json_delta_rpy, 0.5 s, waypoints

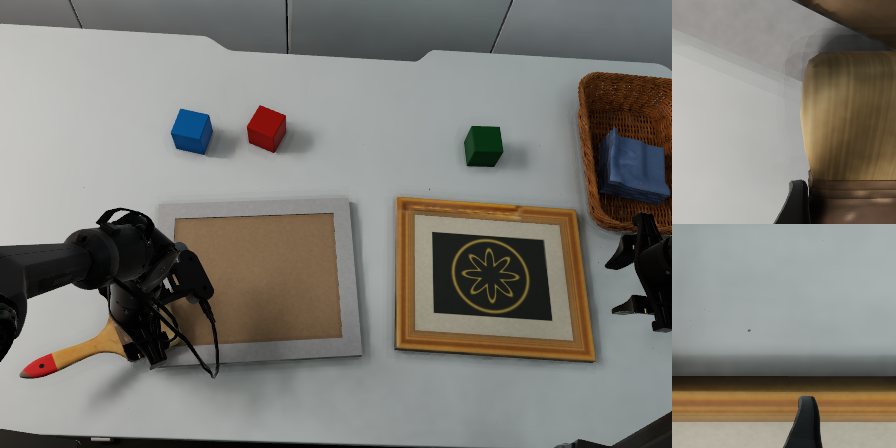R 274 -462 66, 0 16 -99, -100 5 1, 63. L 204 237 49, -17 28 -94, -87 -50 0, 73. Camera 3 1 852, 42 -5 -91, 0 -100 6

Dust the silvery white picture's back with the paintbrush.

{"right": {"position": {"x": 0.0, "y": 0.1, "z": -0.1}, "rotation": {"roll": 0.0, "pitch": 0.0, "yaw": -0.1}}, "left": {"position": {"x": 68.9, "y": -18.1, "z": 50.3}, "rotation": {"roll": -6.1, "pitch": -3.7, "yaw": 5.9}, "grip": 0.33}}
